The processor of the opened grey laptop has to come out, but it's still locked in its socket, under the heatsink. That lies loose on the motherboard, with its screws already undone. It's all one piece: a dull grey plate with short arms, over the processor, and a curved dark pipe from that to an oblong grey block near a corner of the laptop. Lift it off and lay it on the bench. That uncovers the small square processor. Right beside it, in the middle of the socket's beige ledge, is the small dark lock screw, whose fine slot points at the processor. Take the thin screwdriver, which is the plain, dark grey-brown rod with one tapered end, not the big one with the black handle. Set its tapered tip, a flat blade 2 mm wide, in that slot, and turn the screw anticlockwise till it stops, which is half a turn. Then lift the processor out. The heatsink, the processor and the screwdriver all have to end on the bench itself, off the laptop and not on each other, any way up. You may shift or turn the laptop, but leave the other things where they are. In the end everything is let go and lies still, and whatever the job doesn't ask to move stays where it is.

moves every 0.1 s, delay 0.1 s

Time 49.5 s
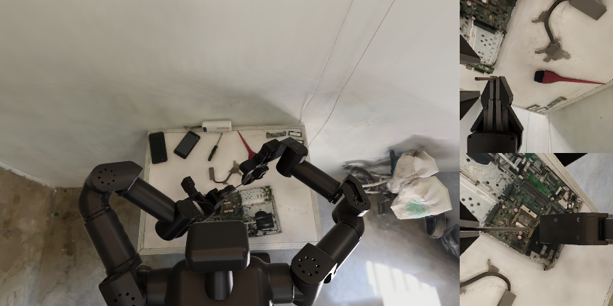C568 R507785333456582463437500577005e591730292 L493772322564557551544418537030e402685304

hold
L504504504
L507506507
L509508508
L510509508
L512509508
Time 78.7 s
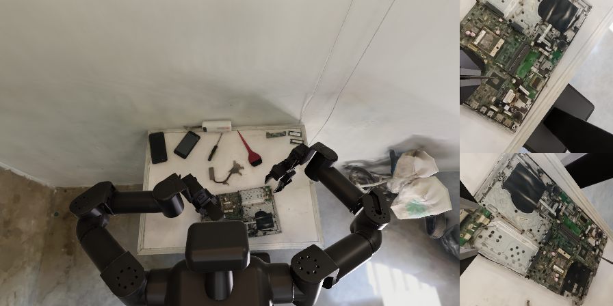C568 R535790329457582462434500575044e602726281 L472778300527594479429505430004e377725286

L479504496492484491496
L479504496492484491496
R491498497503495498500 L479505496492485490496
R482496493506489495500 L478505497493484490496
R475494491507485494500 L477507497494484490496
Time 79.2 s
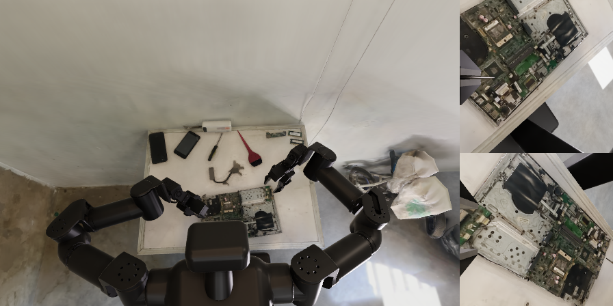C568 R532790328463585462429500570044e601726283 L463780298550583476451504413004e364724268

R475494492507485495500 L477507497494484490496
R476495492508485495500 L477508496494484490496
R476496491508486495500 L477509497495484490496
R476496491508486496500 L477510496496484489496
R476497491509485496500e486495515 L476511495496484489496
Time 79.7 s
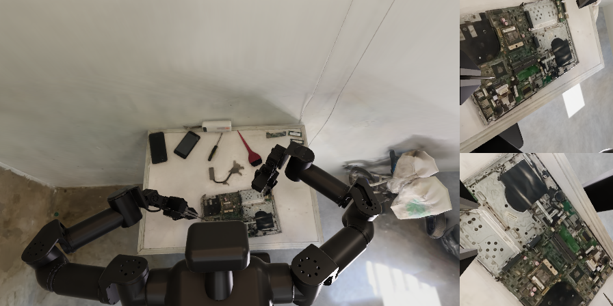C568 R519789324483593468412500547044e595726290 L453783297573567488479504402004e356716249

R476498492509485496500e486494516 L476513494496484490496
R476499492509485497500 L477513495497484489496
R476500492509486497500 L477513494498485489496
R476501491509486498500 L476514494498485489496
R476501491509486498500 L477514494498485489496
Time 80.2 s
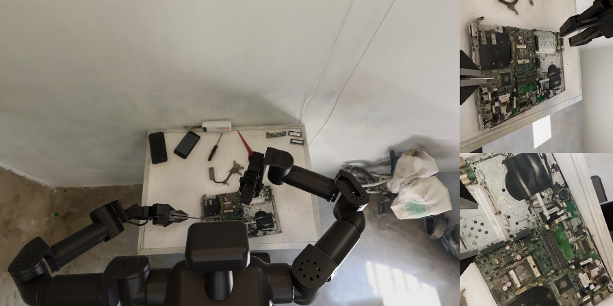C568 R509789321494598479404500526044e588725296 L445787296586551505504504400004e354711240

R477502491509485498500 L478515494499484489496
R476503490509485499500 L478516493500484489496
R476504490509485500500e482494513 L478516493500485489496
R476505491509486500500e482493513 L481518494501487490496
R479505493510486500500 L484518494501488491496
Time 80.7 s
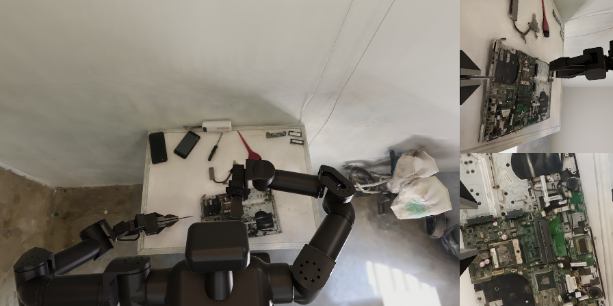C568 R497791317500600495400500502044e580726302 L434792295590533530531502405004e354713237

R486503494505491500500 L491513495500493495496
R489504494504493500500 L494513496500496497496
R489506497505493500500 L495512500501496497496
R488507495504493501500 L495515498500497497496
R493504497502496500500 L498508498
